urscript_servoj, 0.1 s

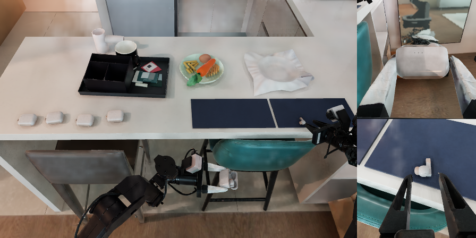R joints -24 136 -95 -4 41 -25, 557 -460 41, 84 35 -42, 39 -92 1, 33. L joints -40 152 -77 -83 -53 -11, 338 -132 34, -7 -100 7, -100 7 1, 60. Camera 1 2 749, 62 1 -79, 4 -100 1
servoj([-0.4129, 2.3691, -1.6548, -0.0713, 0.7083, -0.4381]) # right
rq_move(172) # right
servoj([-0.6916, 2.6477, -1.3448, -1.4420, -0.9214, -0.1964]) # left
rq_move(105) # left

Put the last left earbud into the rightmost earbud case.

servoj([-0.4091, 2.3796, -1.6536, -0.0844, 0.7012, -0.4322]) # right
rq_move(169) # right
servoj([-0.6914, 2.6439, -1.3437, -1.4434, -0.9170, -0.1962]) # left
rq_move(207) # left
